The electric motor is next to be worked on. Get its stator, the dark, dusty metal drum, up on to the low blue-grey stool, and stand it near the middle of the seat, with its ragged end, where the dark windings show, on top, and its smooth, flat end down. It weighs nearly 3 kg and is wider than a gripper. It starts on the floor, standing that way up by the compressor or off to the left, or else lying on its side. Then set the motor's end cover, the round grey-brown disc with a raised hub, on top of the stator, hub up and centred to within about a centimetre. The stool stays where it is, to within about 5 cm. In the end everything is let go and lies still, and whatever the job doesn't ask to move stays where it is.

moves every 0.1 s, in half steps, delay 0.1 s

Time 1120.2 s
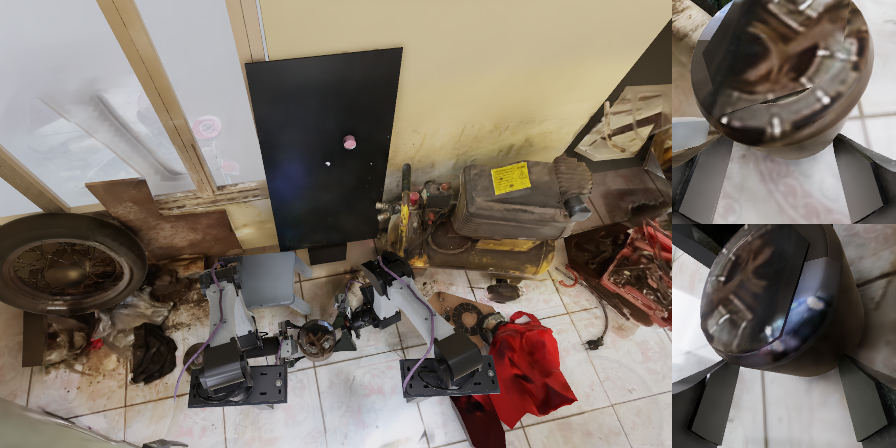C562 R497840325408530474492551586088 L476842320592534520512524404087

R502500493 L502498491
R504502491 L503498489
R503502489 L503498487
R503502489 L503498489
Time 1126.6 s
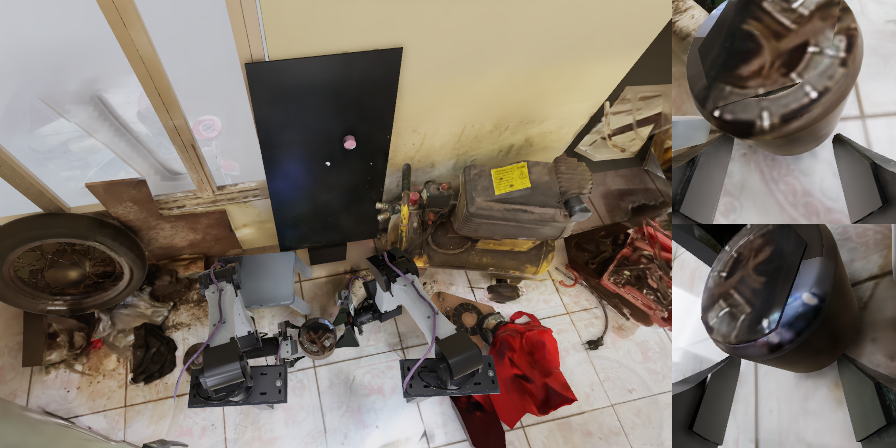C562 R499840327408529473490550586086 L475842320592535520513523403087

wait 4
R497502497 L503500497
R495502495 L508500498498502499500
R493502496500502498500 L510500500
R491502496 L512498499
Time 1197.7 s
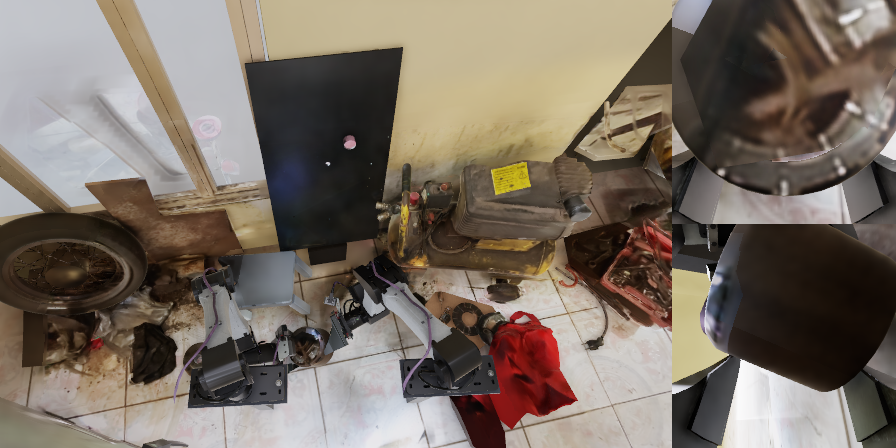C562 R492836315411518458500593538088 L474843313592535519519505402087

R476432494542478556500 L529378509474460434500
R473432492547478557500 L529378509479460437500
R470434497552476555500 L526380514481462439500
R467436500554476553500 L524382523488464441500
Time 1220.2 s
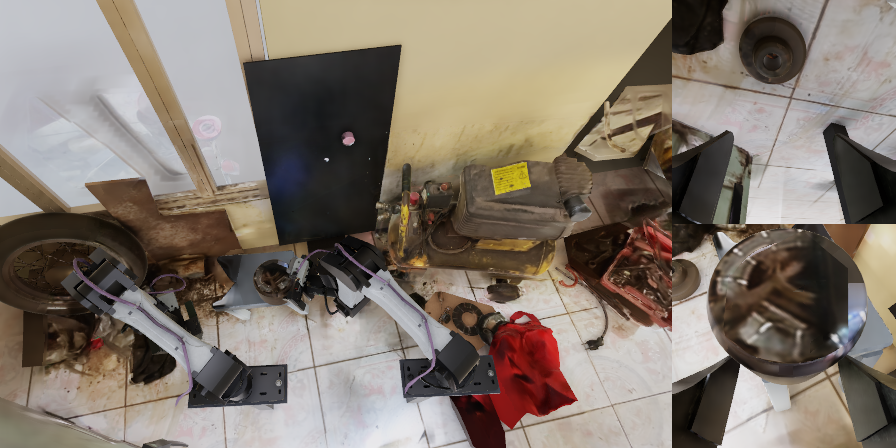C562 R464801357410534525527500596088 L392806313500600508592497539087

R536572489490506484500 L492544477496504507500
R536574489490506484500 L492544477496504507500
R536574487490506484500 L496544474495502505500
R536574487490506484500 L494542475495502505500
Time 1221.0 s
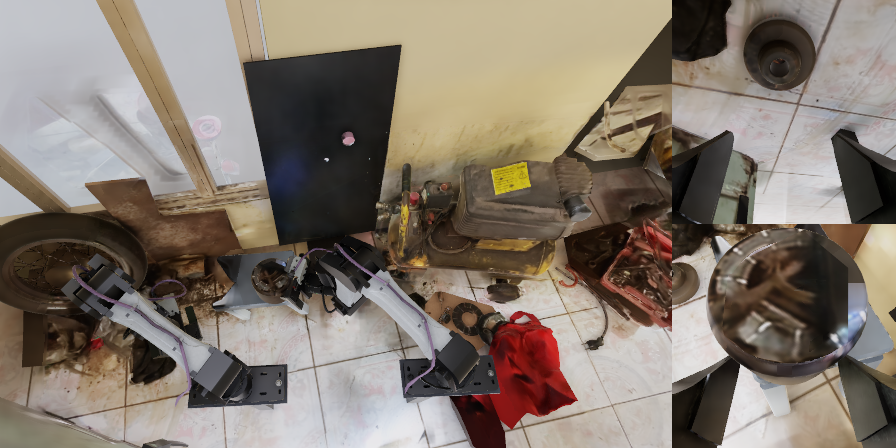C562 R462801358409534525527500596088 L391811312500600508593497537087

R543576483490506484500 L501528479495502505500
R543576483490506484500 L501526479495500505500
R543574483490504484500 L501526479495500503500
R545576483490504484500 L503526479495500503500
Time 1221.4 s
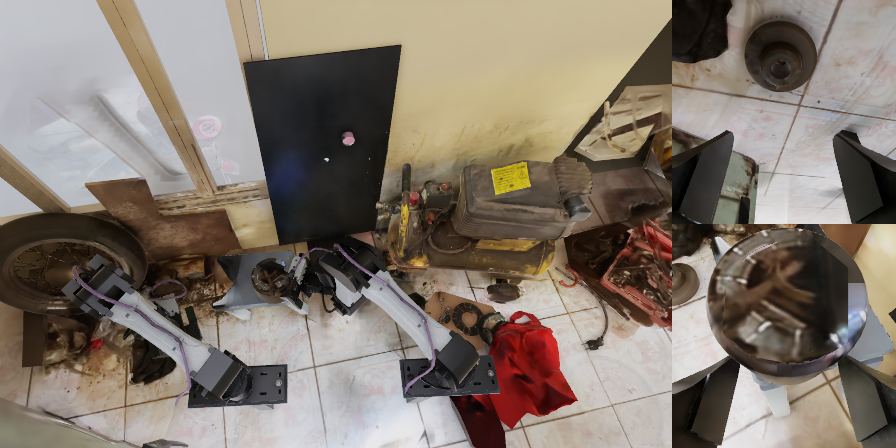C562 R462801358409534525527500596088 L391812312499600509593498537087

R545576483490504484500 L502522481495500503500
R545576483490506484500 L499512488495500503500
R545576481490504484500 L493504496
R545576483490504484500 L494500499
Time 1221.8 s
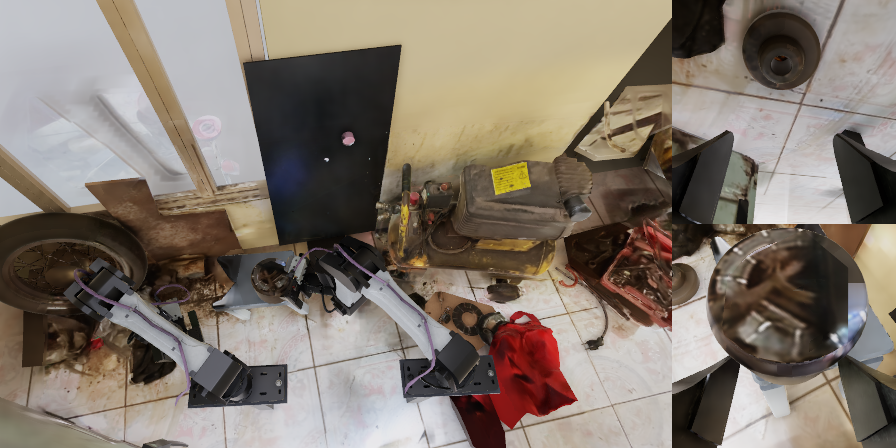C562 R462801358409534525527500596088 L391815309498600506593499537087

R545576483490504484500
R543576481490504484500
R545574483490506484500
R500500500500500500500 L500500500
hold
R502504500
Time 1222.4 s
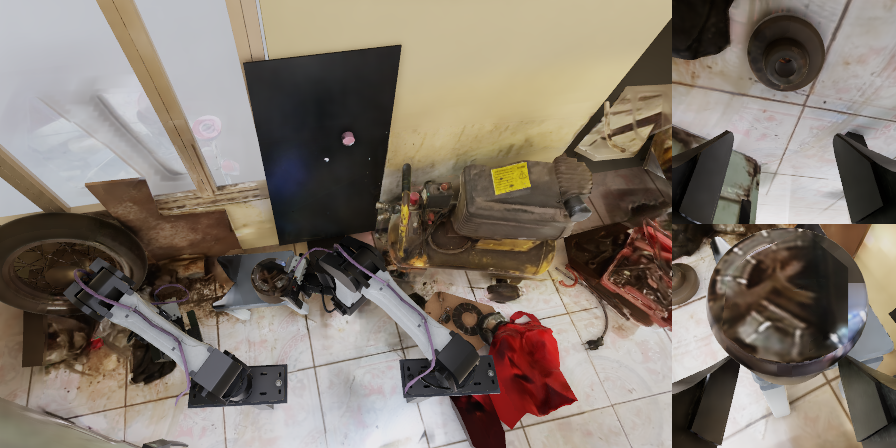C562 R462801358409534525527500596088 L390815309497600507593500537087

R502504500 L503500497
R502504500 L505500497
R502504500 L505500497
R517516496496502493500 L507518496
R531526492493504487500 L509536494
R537532491492504485500 L511554493
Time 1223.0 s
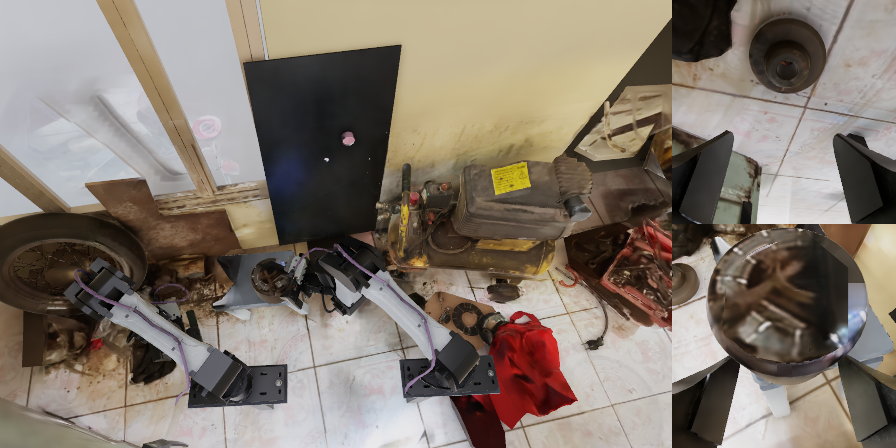C562 R462801358409534525527500596088 L391817309498600506593500537087

R541536490490504484500 L509554494
R541536490490504484500 L498538500
R543542490490504484500 L489528507
R542544488490504484500 L486526510503500505500
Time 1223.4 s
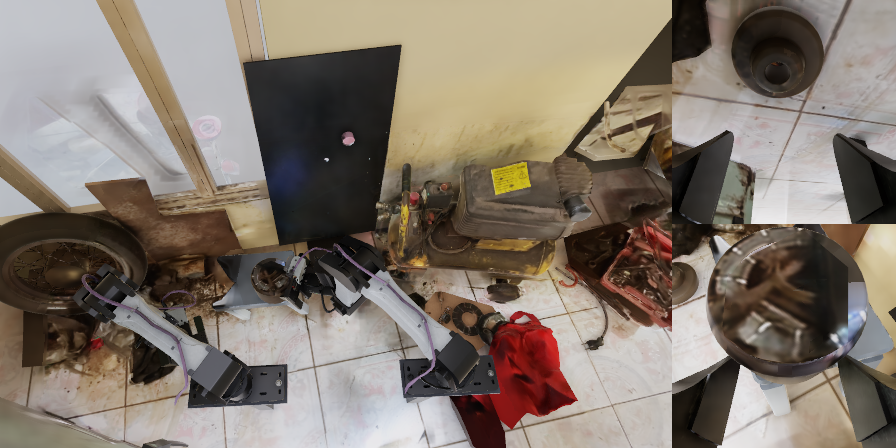C562 R462801358410535526527500596087 L394824307501600504593498537087

R543548490490504486500 L488526509503500505500
R542550488490504486500 L493524504
R542554488490504486500 L497520503
R541558490490504486500 L493518504
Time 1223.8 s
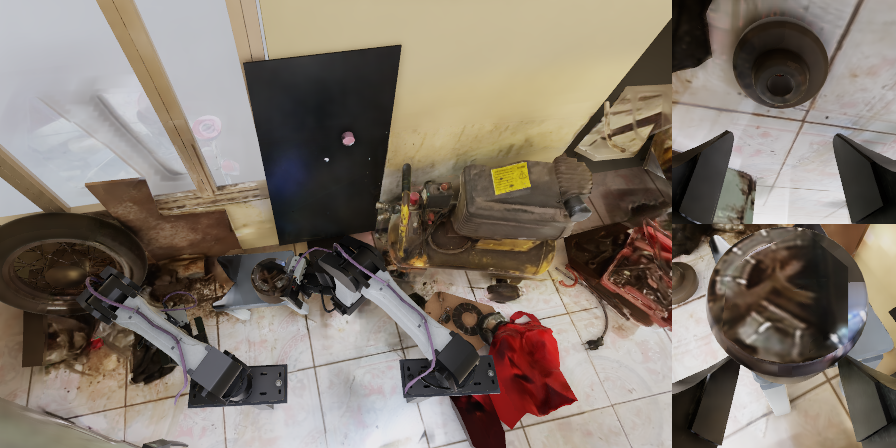C562 R462801358410535526527500596087 L393829308500600505593498537087

R541562490490504486500 L491518506
R541566490490504486500 L491518506
R541566490490504486500 L493514506
R541566490490504486500 L495508503
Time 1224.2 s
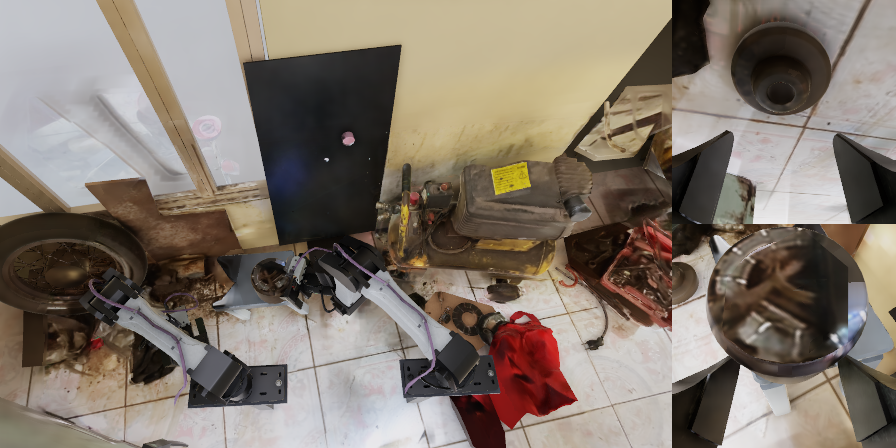C562 R462801358410535526527500596087 L392831308500600505593498537087

R541566490490504486500 L495502503
R541566490490504486500 L493502504
R541566490490504486500 L493502504
R541566490490504486500 L493502504
R541566490490504486500 L495500503
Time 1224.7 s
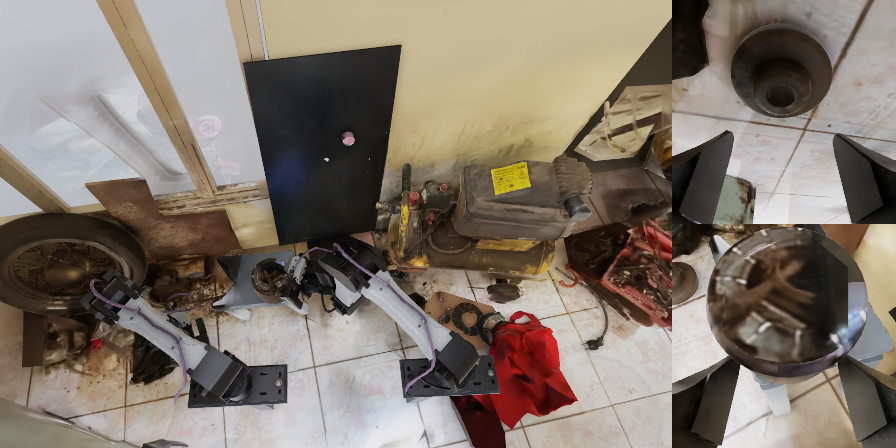C562 R462801358410535526527500596087 L392832308499600506593499537087

R541566490490504486500
R541566490490504486500
R541566490490504486500
R541566490490504486500
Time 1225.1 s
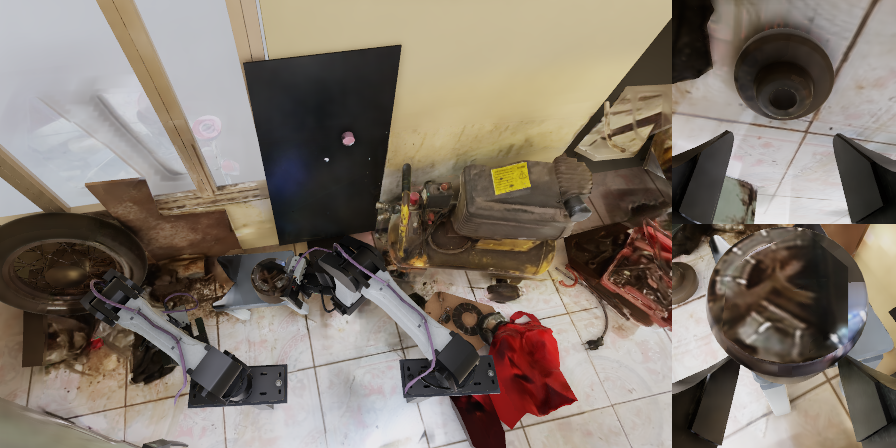C562 R462801358410535526527500596087 L392832309498600506593499537087

R541566490490504486500
R541566490490504486500
R541566490490504486500
R500500500500500500500 L500500500
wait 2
R502504500
R507516496500500498500
R511528493497500495500
R514540490496500493500
R516550488496500491500
R518562488494502491500
R521576487493502487500
R524586488491502488500
R528598489490504484500
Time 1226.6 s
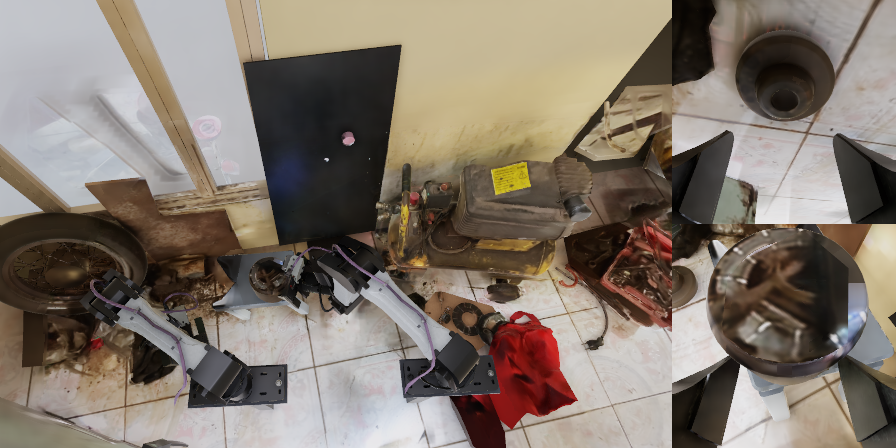C562 R460801359409534526527500596088 L391832309498600506593500537087

R526600490489504482500
R524602490487504479500
R522602489486506477500
R518600488486506477500
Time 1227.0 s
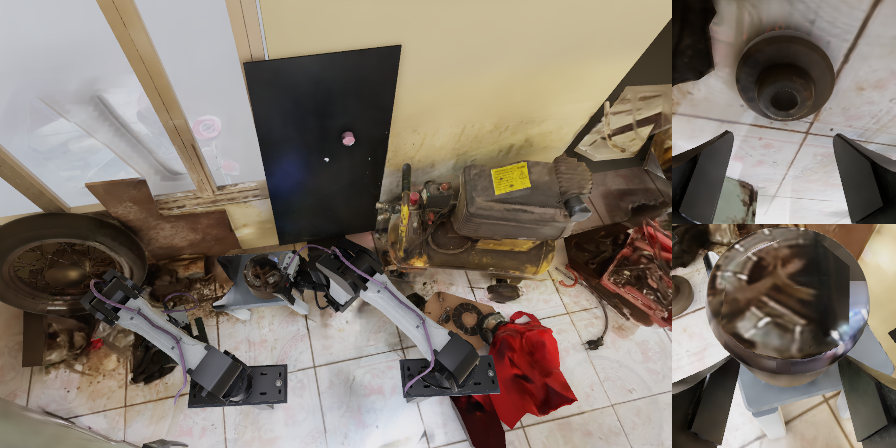C562 R456802362409531526527499596087 L391832309498600506593500537087

R500500500500500500500 L500500500
R500500500
R518506491
R518506491 L503500497
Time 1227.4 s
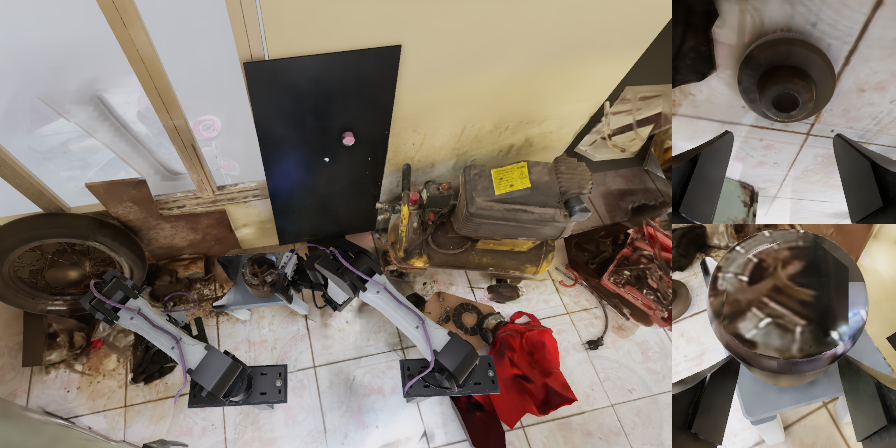C562 R454801362409530527528499596087 L391832309497600507593500537087

R518506489 L505500497
R518506491 L503500497
R518508491
R518508491
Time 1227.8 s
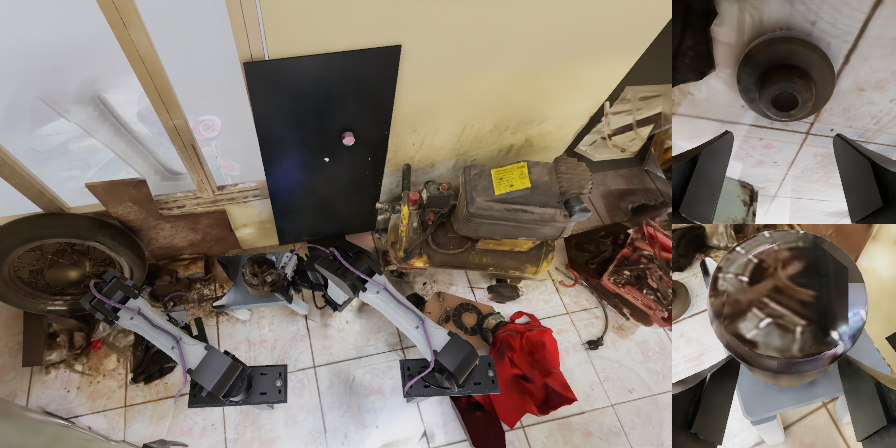C562 R454801362409530527528498596087 L391832309498600506593500537087

R518508491
R519510493
R517516494495500495500
R517520492495498495500
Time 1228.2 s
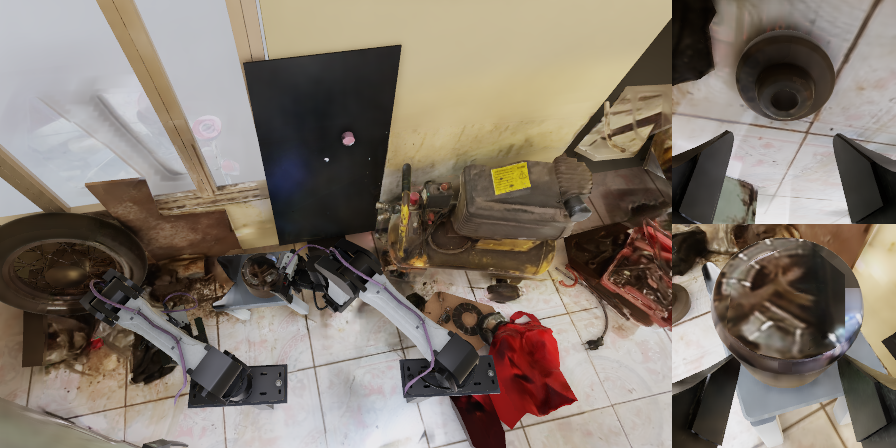C562 R455800362408528528528497596087 L391832309498600506593499537087

R514522488494498493500
R514522488494498493500
R508528490494498493500
R501534494495498495500
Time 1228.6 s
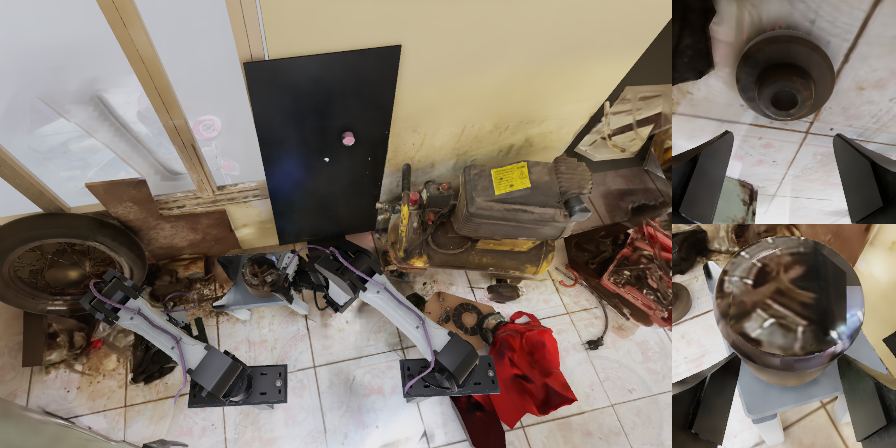C562 R455800362408529528528497596087 L391832309498600506593499537087

R493538496495498495500
R487544497495498495500
R483550496495500495500
R479554499497502495500
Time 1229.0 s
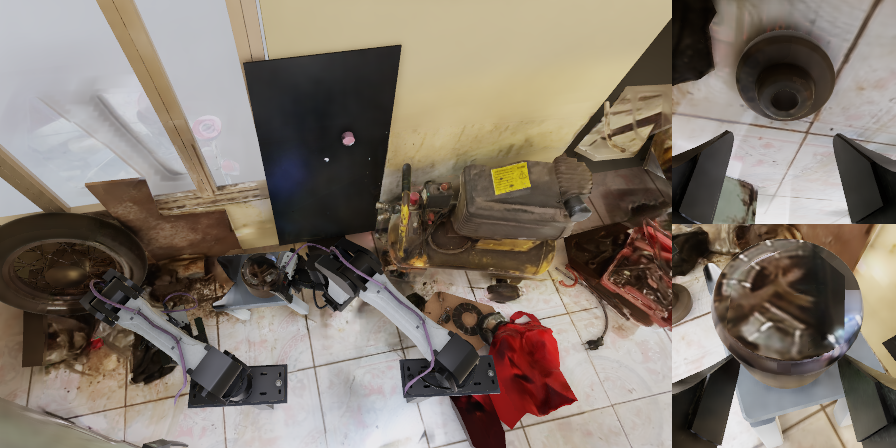C562 R454800363408528526527498596088 L391832309498600506593499537087

R477556497496502493500
R476558494496504491500
R477558491495504489500
R477558489495504489500
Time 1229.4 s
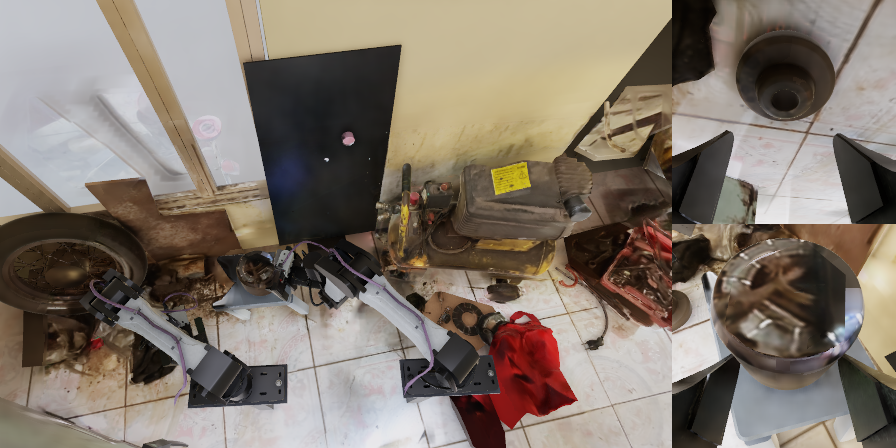C562 R450800365407525525525498597088 L391832309498600506593499537087

R510556481495504489500
R540556472495504489500
R566552466495504489500
R586546465495504489500
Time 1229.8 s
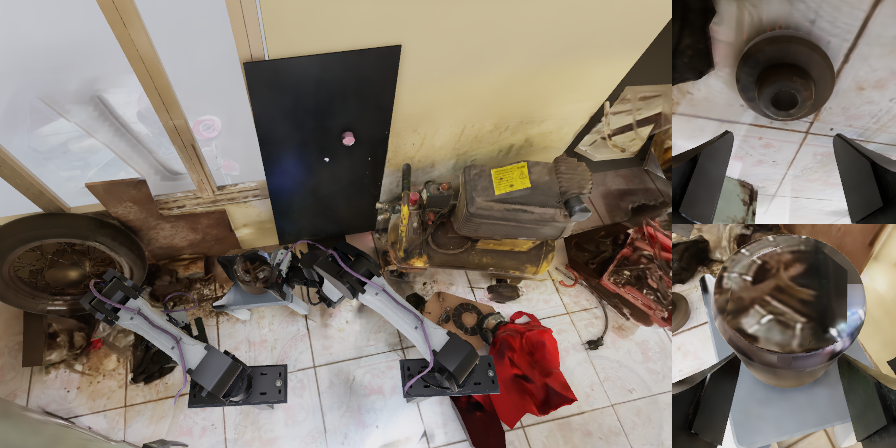C562 R451803362407528525525499597087 L391832309498600506593499537087

R587526475498504492500
R583504492
R574484501505502503500
R565468505507500504500
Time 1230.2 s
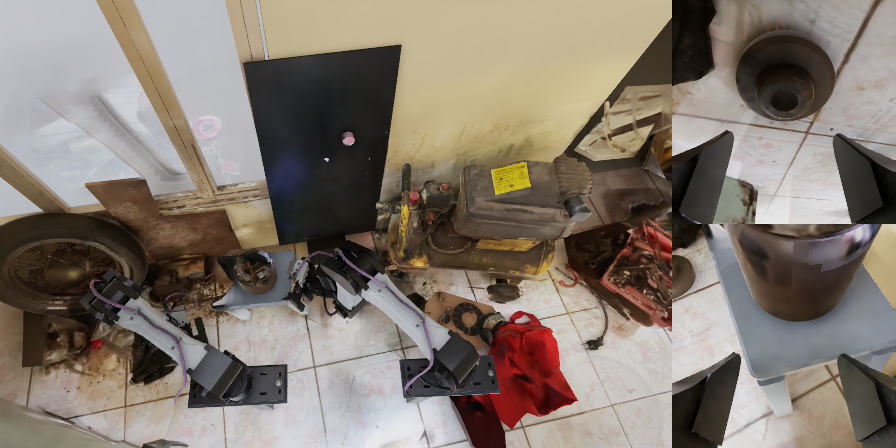C562 R465808357410535526528502596087 L391832309498600506593499537087

R561464504507498504500
R560468500504496501500
R539478499
R537488493500496500500
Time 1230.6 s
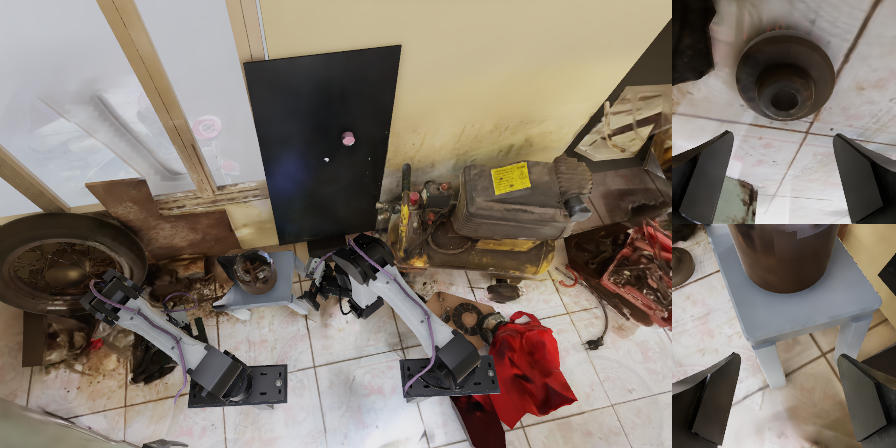C562 R477804357410535527529503596087 L391832309498600506593499537087

R535492492500496498500
R542496488497496497500
R532496494
R524494498500496498500
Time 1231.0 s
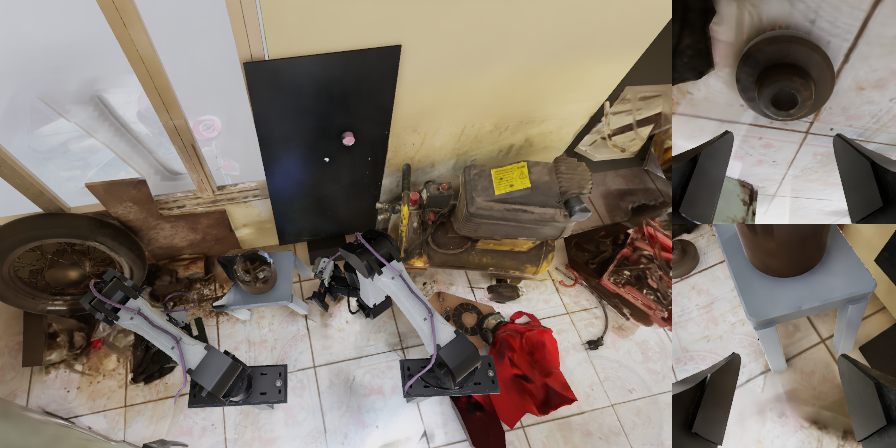C562 R483802356410536525529505596087 L391832309498600506593499537087

R519494495
R521496495498496499500
R523500494
R521502495
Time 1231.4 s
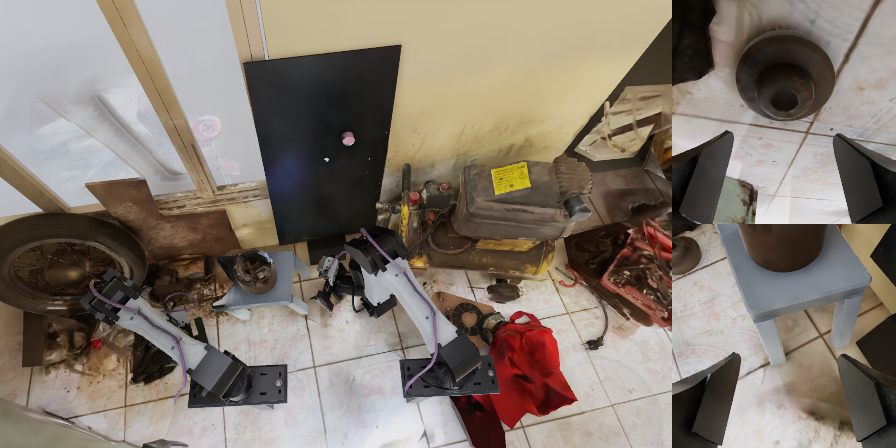C562 R486801356410536524528505596087 L391832309498600506593499537087

R521502493497498497500
R519500493
R516500496
R510502498
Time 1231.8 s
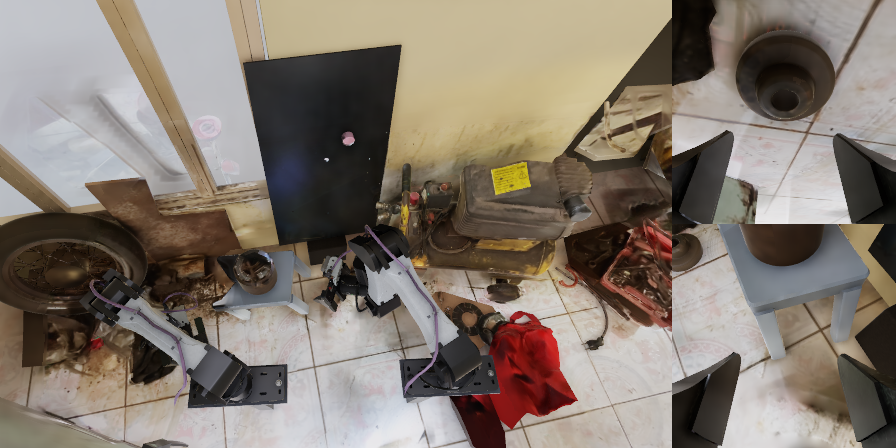C562 R488800355410537524528505596087 L391832309498600506593499537087

R507506496
R505508495
R505508495
R505508495
R505508495
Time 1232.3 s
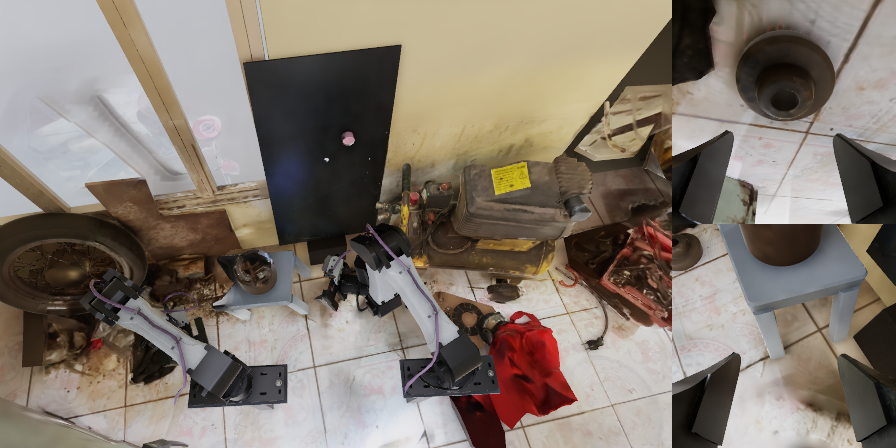C562 R489800355410537524527505596087 L391832309498600506593499537087

R505508495
R505508495
R505508495
R503508495
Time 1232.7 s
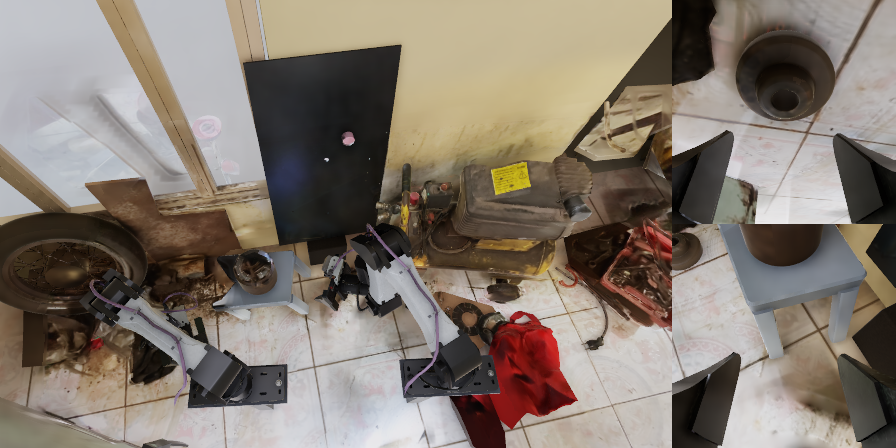C562 R489800356410537524527504596087 L391832309498600506593499537087

R503508495
R503506495
R503506495
R501504496
hold
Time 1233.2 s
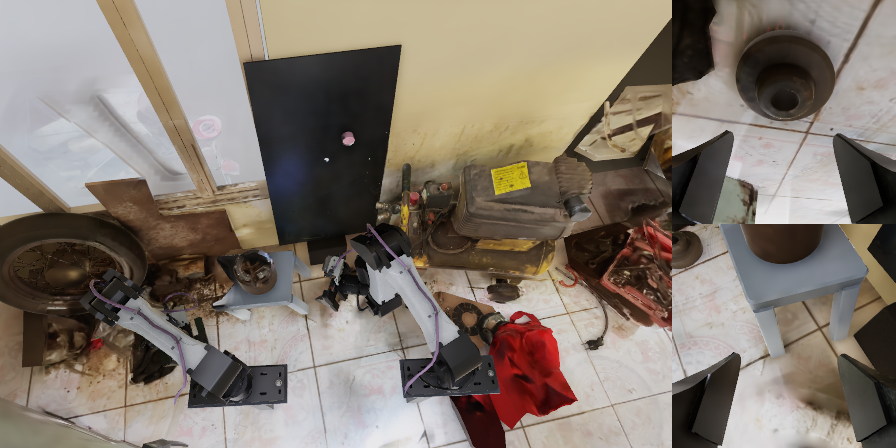C562 R489800355410538523527505596087 L391832309498600506593499537087

hold
hold
L500524502
L501542504500500502500
L502544501
